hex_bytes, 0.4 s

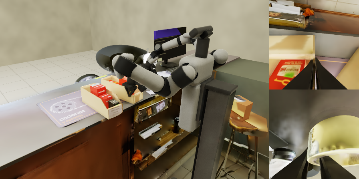R 97 544 1538, -18 91 38, -89 1 -45, 19. L -31 557 1152, -11 99 8, -62 -1 -78, 3. Camera 615, 0 41 91, 100 0 0

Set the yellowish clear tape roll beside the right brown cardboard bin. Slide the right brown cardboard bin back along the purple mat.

7FC805802800800800FFF70979B8267FF80482FFFF
